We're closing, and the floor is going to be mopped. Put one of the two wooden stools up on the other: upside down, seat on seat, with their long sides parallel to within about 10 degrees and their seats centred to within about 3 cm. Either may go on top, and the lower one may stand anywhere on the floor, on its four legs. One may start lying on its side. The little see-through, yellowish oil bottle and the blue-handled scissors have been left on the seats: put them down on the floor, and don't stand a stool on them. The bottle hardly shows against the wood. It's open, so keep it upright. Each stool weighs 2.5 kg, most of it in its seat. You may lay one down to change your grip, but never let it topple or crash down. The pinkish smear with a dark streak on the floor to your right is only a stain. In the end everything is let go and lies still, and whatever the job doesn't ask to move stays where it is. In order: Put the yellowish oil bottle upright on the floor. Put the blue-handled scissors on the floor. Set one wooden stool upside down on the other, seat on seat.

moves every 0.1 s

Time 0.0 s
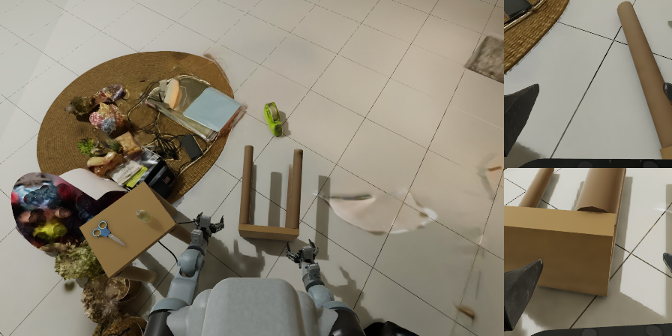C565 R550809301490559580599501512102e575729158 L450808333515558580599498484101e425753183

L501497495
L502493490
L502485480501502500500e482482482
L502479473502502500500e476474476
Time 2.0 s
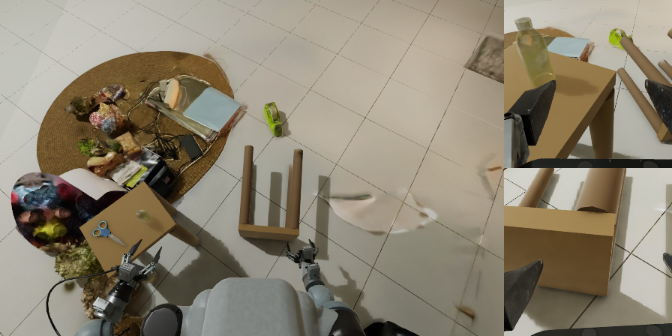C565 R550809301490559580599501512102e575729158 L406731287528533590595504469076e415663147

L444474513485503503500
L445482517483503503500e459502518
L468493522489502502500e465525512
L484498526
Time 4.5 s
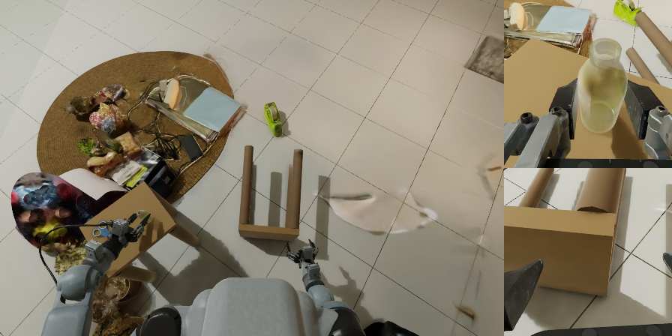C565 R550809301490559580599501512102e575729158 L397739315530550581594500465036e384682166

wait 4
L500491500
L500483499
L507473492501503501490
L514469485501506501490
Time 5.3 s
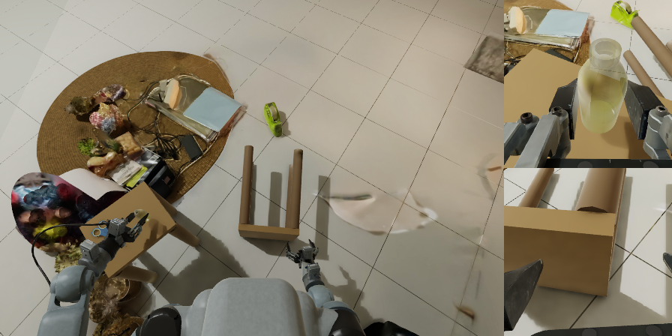C565 R550809301490559580599501512102e575729158 L398731313532550580593501462036e386682163

L527485471500511500490
L538502459500516500490e526501479
L544521458500514500490e527505479
L546528466500511499490
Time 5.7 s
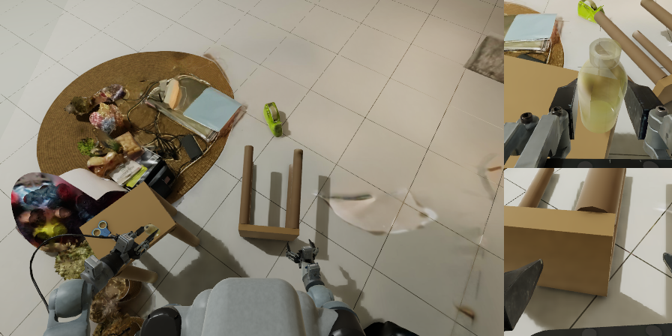C565 R550809301490559580599501512102e575729158 L412734298546550573584502446036e395682156

L549538477499507499490
L547544487
L546547501500497498490e503517499
L543548511500493497490e496528504
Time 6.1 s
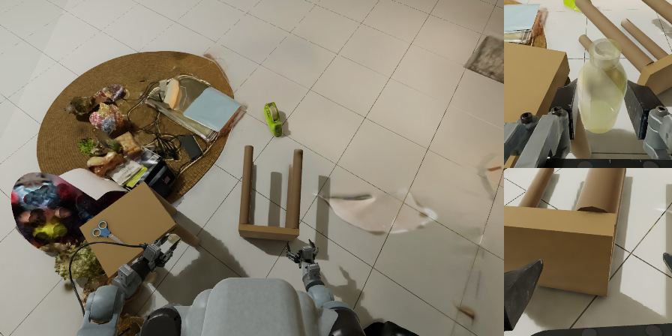C565 R550809301490559580599501512102e575729158 L427752295544551574585503447036e397686155

L541547520500490497490
L538548524500489497490
L536546529500489497490
L532547532500488498490
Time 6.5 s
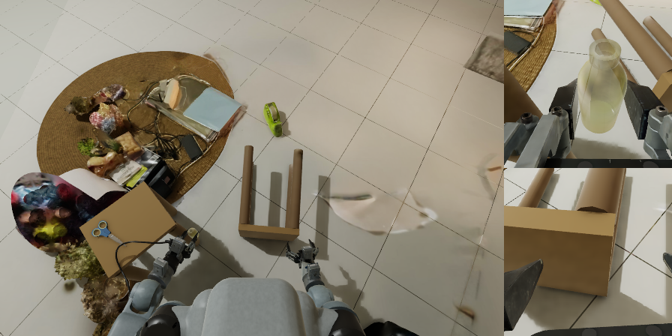C565 R550809301490559580599501512102e575729158 L439772306531551581593502463036e393705163

L528546536501488498490
L526547538500488498490
L522547542500488498490
L520544544500489498490
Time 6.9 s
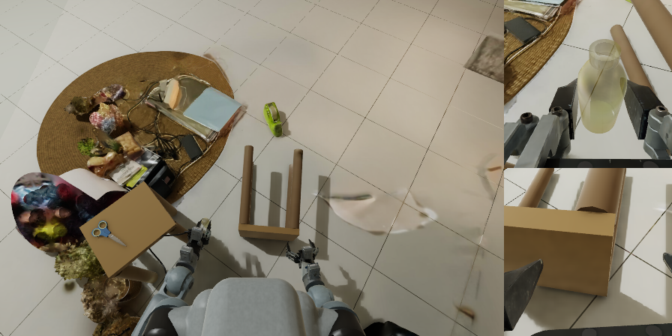C565 R550809301490559580599501512102e575729158 L447791322516550585598501481036e401733176

L515544546500490499490
L512543549500490500490e543553540
L507542551500491500490e539546544
L505541551500492499490
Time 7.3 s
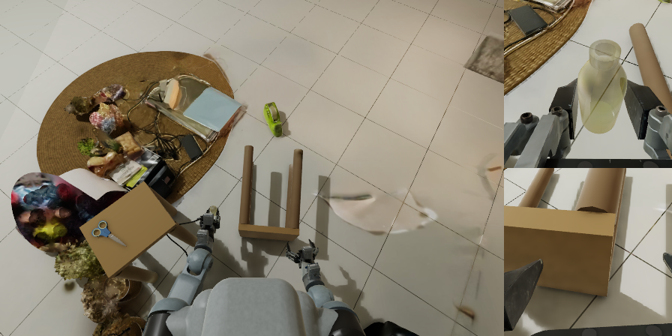C565 R550809301490559580599501512102e575729158 L451808342504550587600501494036e417754192

L500539553500493500490
L501539553500494500490
L497538554500495500490
L496540552499495500490e508513560
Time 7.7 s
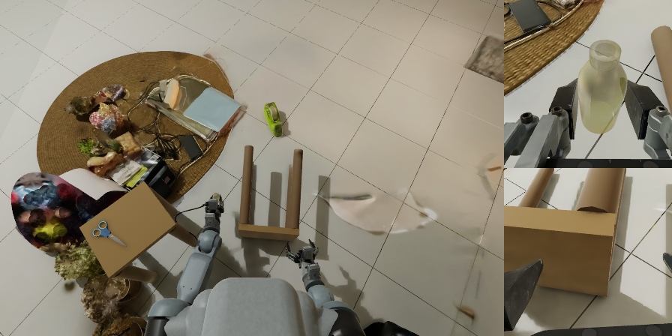C565 R550809301490559580599501512102e575729158 L451821360498550587600501502036e427763210

L494542550499496500490e504508561
L495544548500497501490
L496544533
L499543520
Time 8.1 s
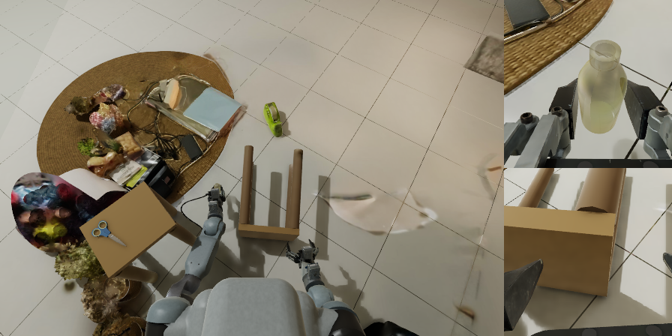C565 R550809301490559580599501512102e575729158 L449838380493549587600500507036e431766233

L499539508e501497528
L500532503e498497523
L501523500
L501517499
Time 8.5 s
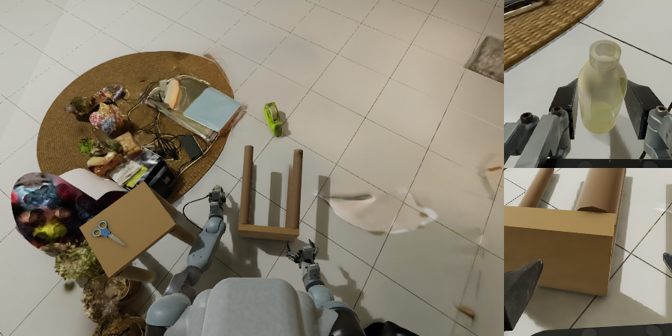C565 R550809301490559580599501512102e575729158 L448849381493550587600501508036e432765241

L503508499
L503502500e497499504
L503501500e496499503
L502501500
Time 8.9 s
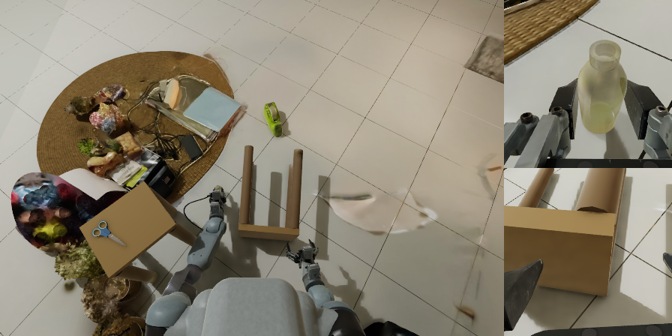C565 R550809301490559580599501512102e575729158 L449850382493550587600501508036e431765242

L502501499
L501501499
hold
L501501499
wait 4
L500501499499499500517
L500501499499499500517
L501500499500500500515
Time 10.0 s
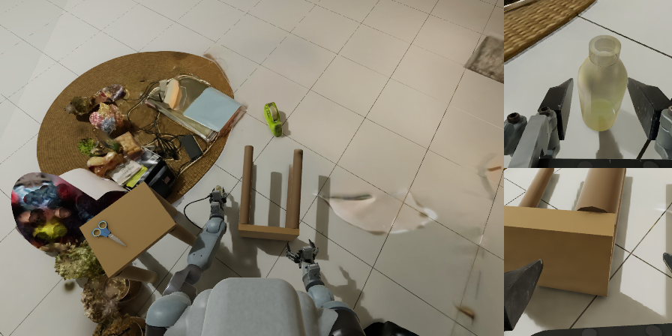C565 R550809301490559580599501512102e575729158 L449851381493550586600501508049e432765242

L501498501501500500505
hold
hold
hold
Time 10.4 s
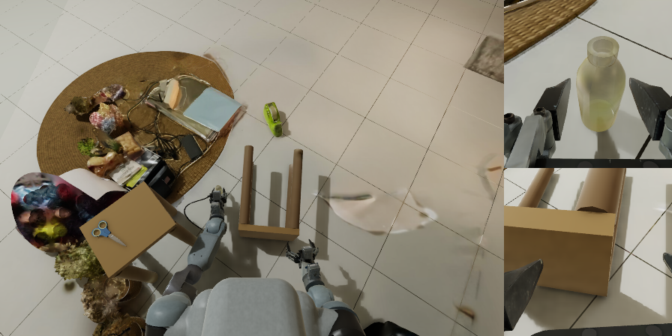C565 R550809301490559580599501512102e575729158 L449851381493550586600501508051e431765241

L501494492500500500525
L501489484500500500525
L500476471501498500517
L498465464501496500500
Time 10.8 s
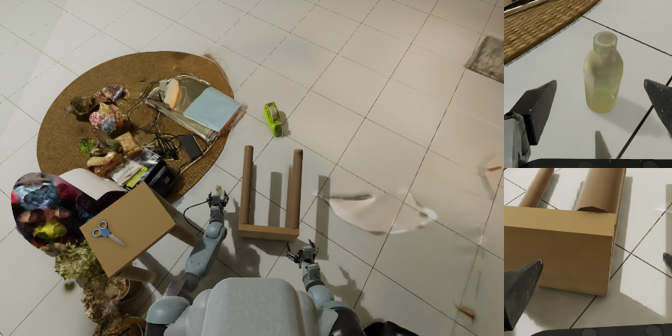C565 R550809301490559580599501512102e575729158 L449847375491550586600502509075e429765234

L492450468502494499500e475495457
L484439477503492499500e475492465
L481431486503493500500
L481432489503493499500
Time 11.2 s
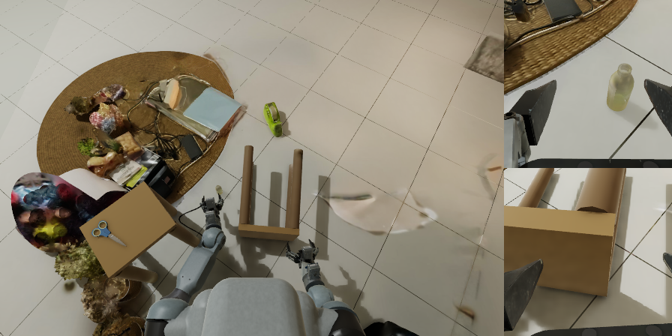C565 R550809301490559580599501512102e575729158 L441824363481549585598502521075e420763219

L476431494504493500496
L477432495504493500500
L479431496503493500495
L480431496503493500500
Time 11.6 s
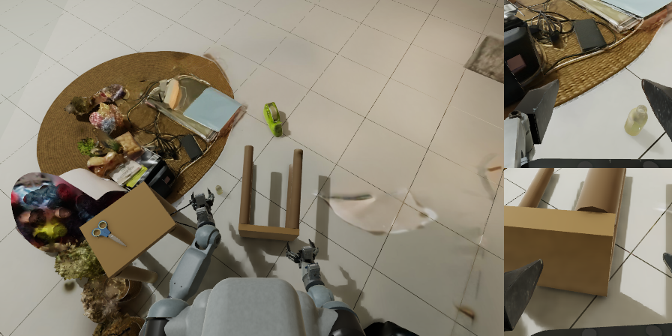C565 R550809301490559580599501512102e575729158 L432798360472547584595502531071e417761213

L481429497504494500500
L482430497504494500500
L481430496504494500500
L480430496504495500500e490498512
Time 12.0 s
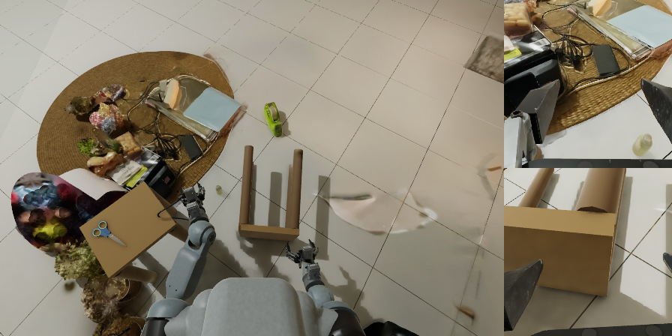C565 R550809301490559580599501512102e575729158 L425776359465545582593502538070e418762214

L474431493504495500494e483496514
L471432491504495501494
L463440485502495500494
L457447481501495499500e457480507
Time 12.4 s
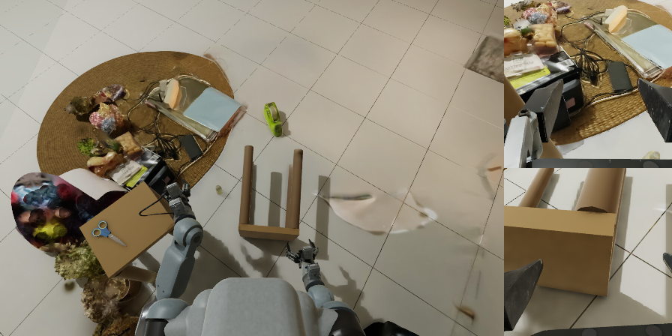C565 R550809301490559580599501512102e575729158 L411751353460545580589500545064e411759217

L447457475499495500500e440468495
L445466471498497500500
L444477464495496498495
L445483459494494497495e458456466
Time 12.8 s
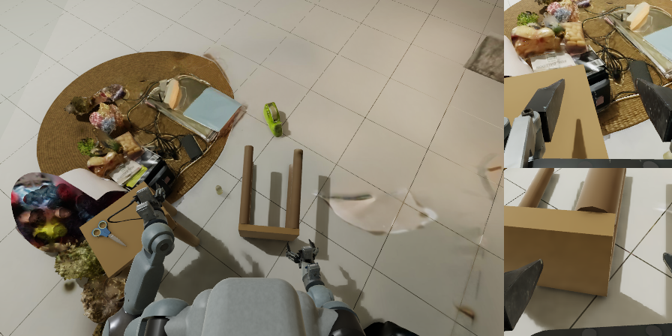C565 R550809301490559580599501512102e575729158 L390740341458552575587500549060e391745211

L447484455493493496495e463453464
L450488451491492495500
L453486448490490495500
L457487445489490493500e481453467
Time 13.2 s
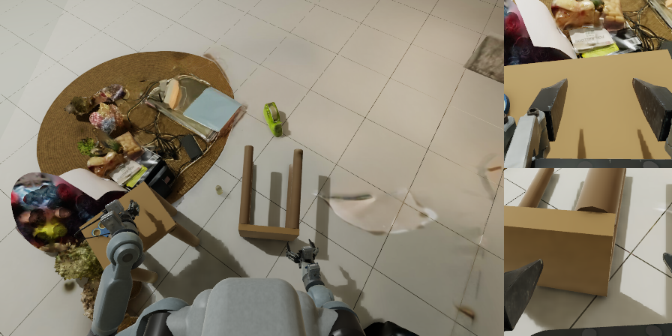C565 R550809301490559580599501512102e575729158 L372737321457566561581499558057e380728198

L462486445489490493500e482447466
L463487444489488493500
L473489456491490494500
L479491467493492495500e494448476
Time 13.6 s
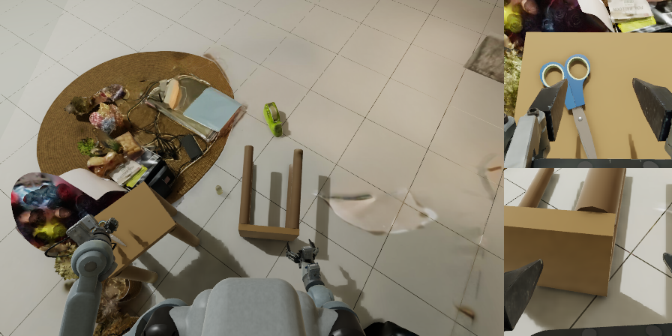C565 R550809301490559580599501512102e575729158 L362734303458578546574500568057e375710186

L487494477495494496500e497462483
L489495483497496498500
L495497492
L497498497e500492498
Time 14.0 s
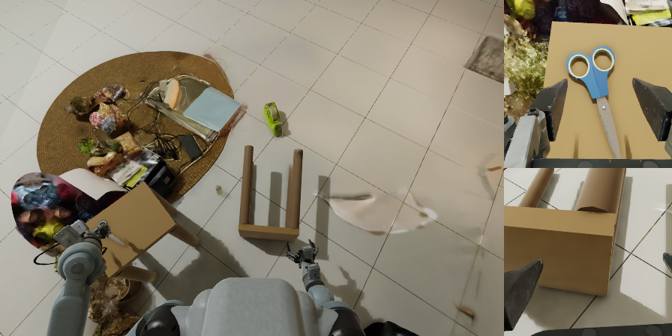C565 R550809301490559580599501512102e575729158 L358733296459582540570500572057e374700181

Le498492499
hold
hold
hold
L499511502
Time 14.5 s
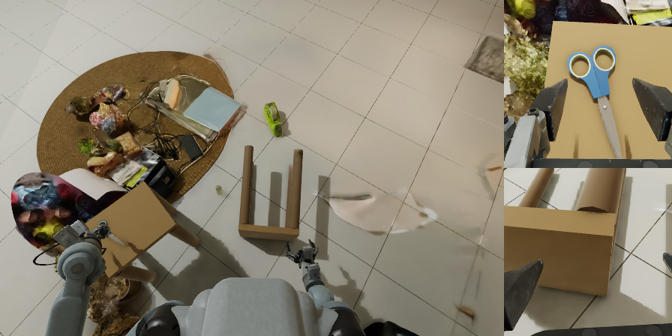C565 R550809301490559580599501512102e575729158 L357733296458581540570501572057e374698180

L498523503
L500534502e502485492
L500536502e500478492
L499532498
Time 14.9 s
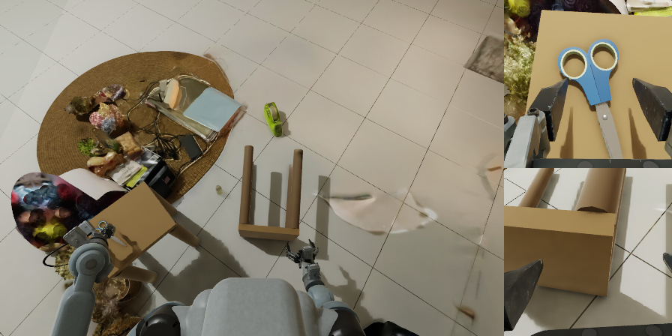C565 R550809301490559580599501512102e575729158 L356744298458581541570500572057e375694178

L500525497
L500513498499500499460e498487499
L501506498499500499460e498487500
L499501499499500501460
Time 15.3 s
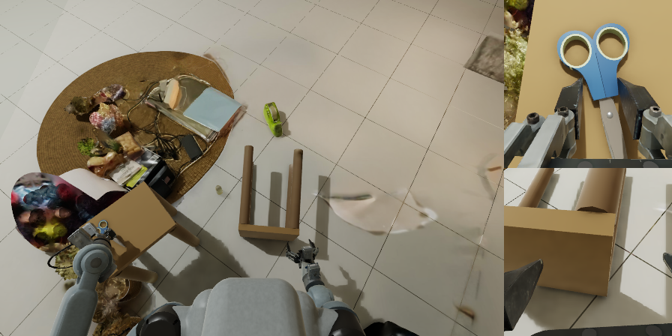C565 R550809301490559580599501512102e575729158 L356749298459582540570500572030e375691177

L500500500499500500471
L501500500500500500471
L500500500500500500471
hold
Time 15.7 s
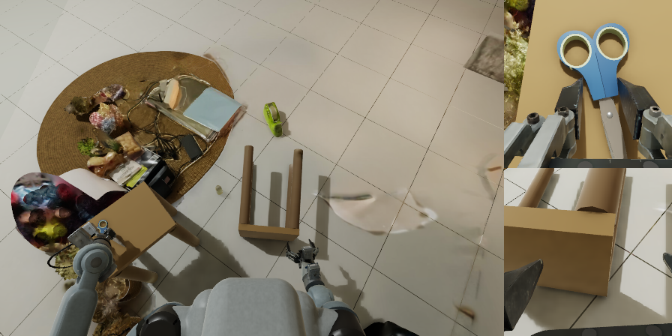C565 R550809301490559580599501512102e575729158 L356749298458582540569500572030e375690178

hold
hold
hold
L500491500500501501490
L501481500501502501490
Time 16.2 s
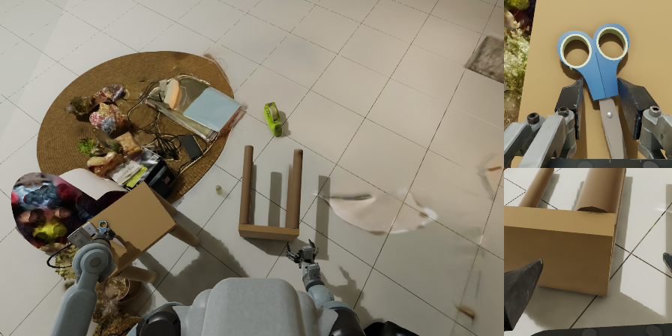C565 R550809301490559580599501512102e575729158 L357747298459582540570501571030e376690176

L503470504505509504490e513490482
L504465507509515507490e523489470
L509470506510519509490
L515476508512521509490
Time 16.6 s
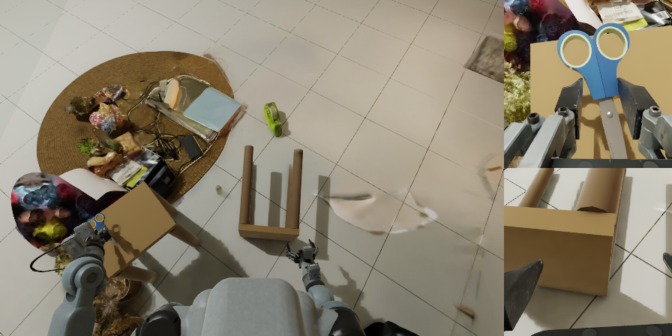C565 R550809301490559580599501512102e575729158 L358735300461573556583501556030e382689168

L523482509513521506490e540502465
L528487507512521505490e537494470
L533492505511522504490
L539495503510522502490
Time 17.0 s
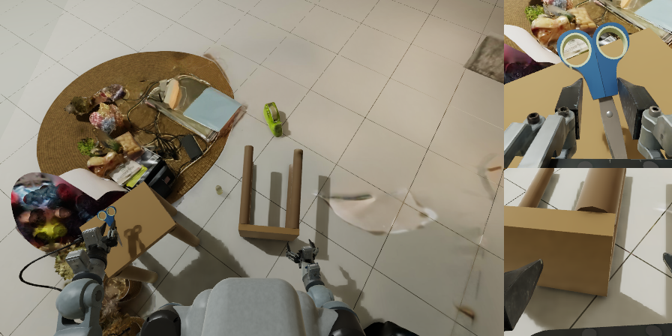C565 R550809301490559580599501512102e575729158 L372728304481556581597501522030e399689154

L544498500510522501490e526480483
L548500499510522501490e521479487
L553507495508522500490
L557508496508522498490
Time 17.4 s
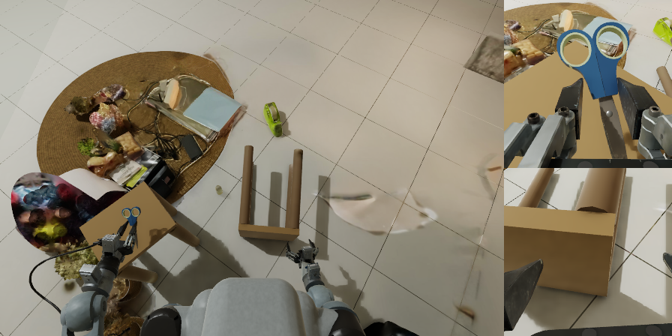C565 R550809301490559580599501512102e575729158 L394727304509543590599502489029e407684149

L560512496507521498490
L562515496506521498490
L564521498505519497490e492514505
L563525500504517497490e486519509
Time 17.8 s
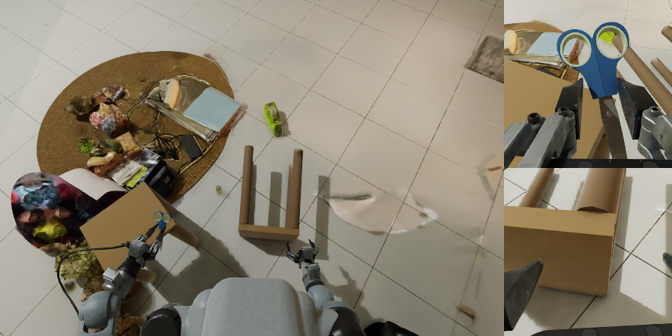C565 R550809301490559580599501512102e575729158 L418735302535536586592502461029e405687150

L559532504501513498490
L555539506499510499490
L547546509498505500490
L540551511496501500490
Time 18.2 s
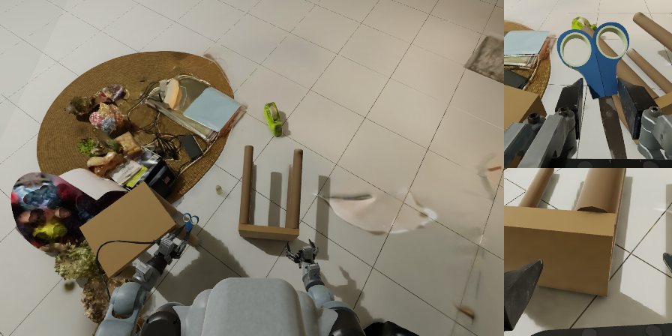C565 R550809301490559580599501512102e575729158 L436750304544537582587503452029e396693157

L532556514494498501490
L526559516493496502490e484547529
L520560519492494502490e493554530
L517560522492493502490
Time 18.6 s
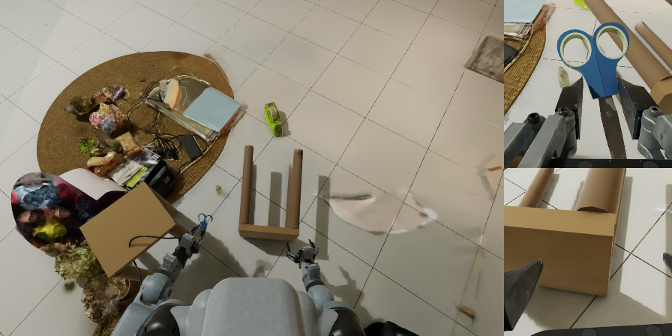C565 R550809301490559580599501512102e575729158 L446774310537548580591501457029e389710168

L514560524492493503490
L511561525491493503490
L508560528491493502490
L506560530492493502490
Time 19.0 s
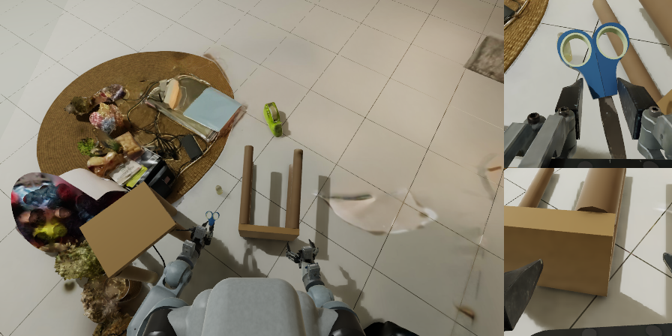C565 R550809301490559580599501512102e575729158 L450802320525561576595501468029e395735183

L503561531492493502490
L503561530491493502490
L500561531491493502490
L500561531490493502490
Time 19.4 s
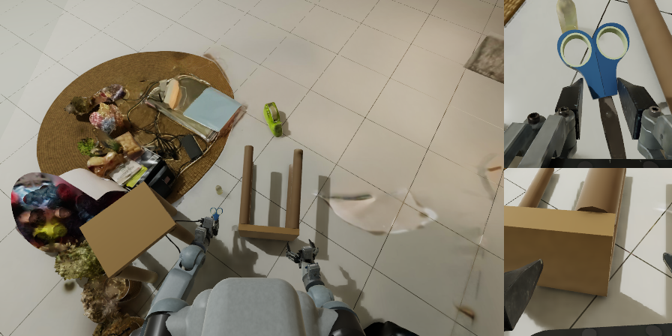C565 R550809301490559580599501512102e575729158 L451827332515571569598500478029e406751197

L498562528489492502490
L499560527490492502490e524524548
L499552519491494502490e515516541
L499544513493496501490
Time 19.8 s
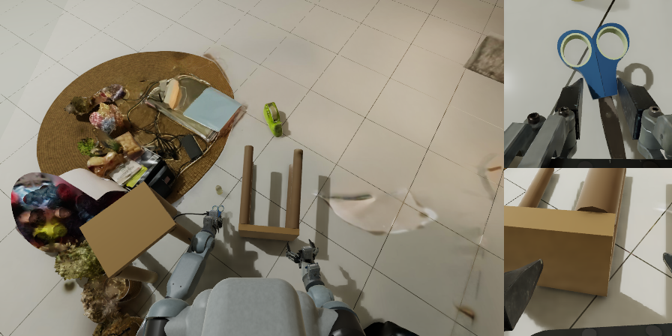C565 R550809301490559580599501512102e575729158 L451849340507580560599501488029e415760213

L500533507495497500490
L500527503497498500490
L501519502
L501515501e494499511
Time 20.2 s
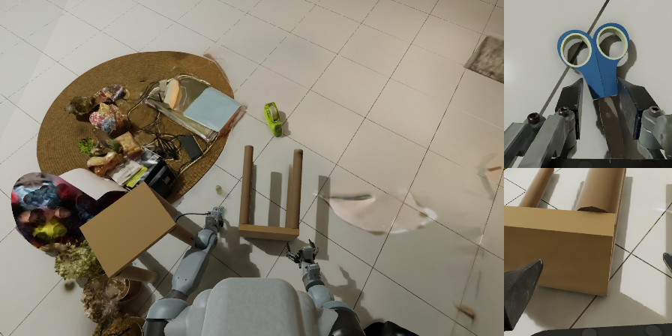C565 R550809301490559580599501512102e575729158 L450859341505582557599501490029e419762218

L501507501e492498509
L499501502
L501499502
L501499502
L501499502
L501499502
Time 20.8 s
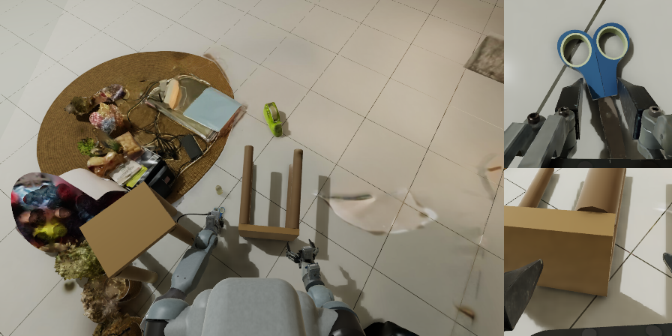C565 R550809301490559580599501512102e575729158 L451861341505582557599501490029e417762220

hold
hold
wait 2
L500500500500500500517
L500500500500500500517
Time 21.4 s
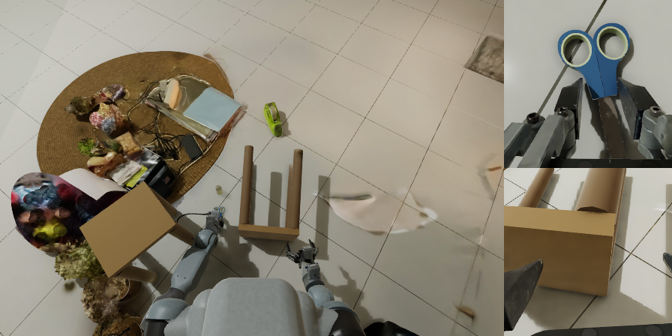C565 R550809301490559580599501512102e575729158 L451860342505582557599501490035e417762220

L500500500500500500515
L500500500500500500505
hold
hold
hold
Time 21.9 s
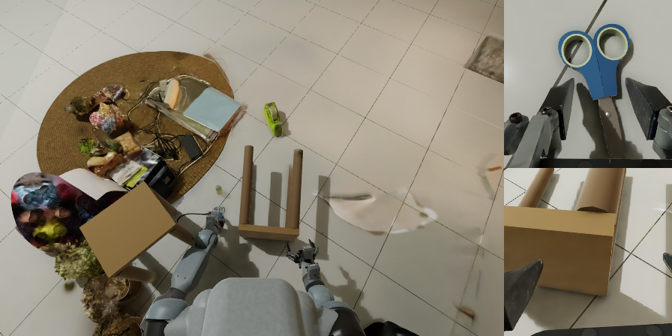C565 R550809301490559580599501512102e576729158 L451860342505582557599501490045e417762220

R502497505498499502500 L500490497500500500511
R505493510497498504500 L500480494500500500511
R511483525496496506500 L505473481501503495512
R514480533495495508500e532517530 L511471469502506490507
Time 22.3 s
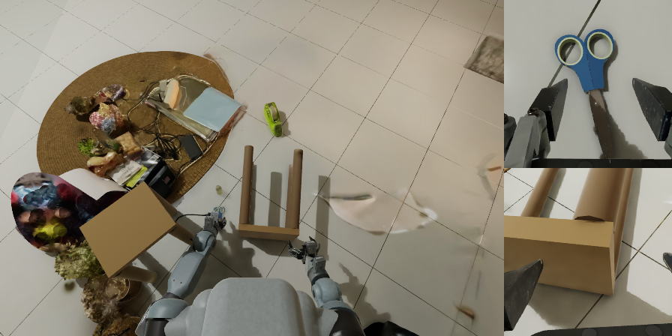C565 R552806305481563575598511515102e581733163 L453853337511581558599496487058e412759214

R520472548497495510500e539522543 L515477456503509485511e458472465
R520473553496494511500 L521481452504511482508e457468467
R523476559498495511495 L520484447504513483513
R523479561499497512495e537515561 L522482447503512482509
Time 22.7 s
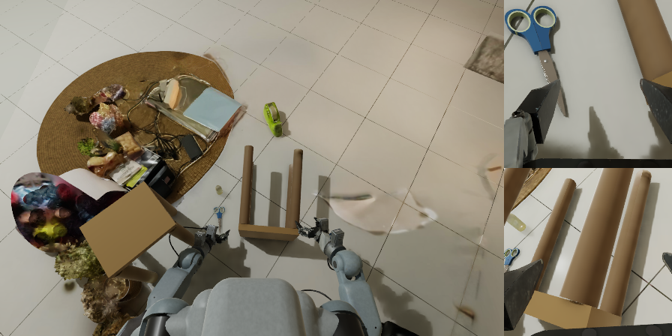C565 R558796326464561570593530522100e595741183 L461844318541571558591472471071e397748202

R523486560497501512494e533511562 L515485457503510484507
R523490560495503510500 L512488465503509486500
R518498558488508509500 L506494475501507491500
R521504557483513506500e553468579 L501498483500505494500
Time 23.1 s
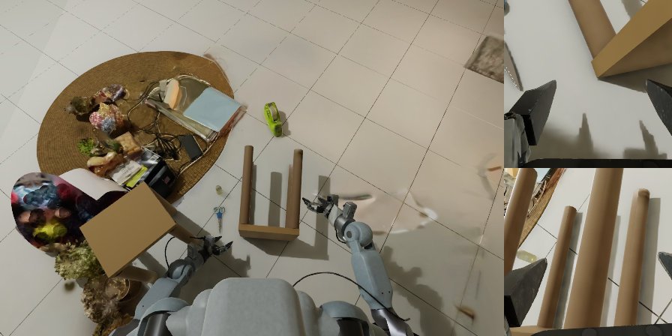C565 R565792349459562566587547509096e610741209 L467838306560560554580457459076e391741198

R513511554481512508500e536473578 L500498493501502497500
R507515553483511511500 L497502496
R499515544491503514500 L498501498
R493512535499497516500e501492542 L499501499
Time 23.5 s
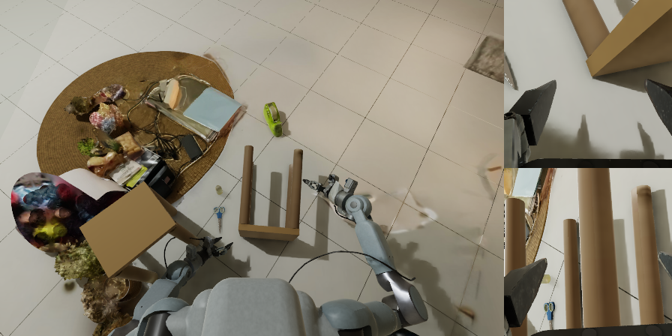C565 R565795368451564559577564494096e618735234 L467838305561558554579456458076e390740198

R493518523499497511500 L499501499
R495519518499499505500 L499501499
R493511509e497499514
R498505502e503494506
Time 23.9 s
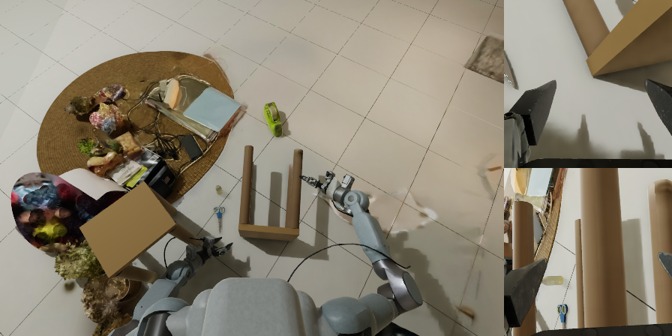C565 R562800374445560558571570495096e617735243 L466838305561558554579456458076e390740198

R503501501
hold
hold
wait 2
R495506505
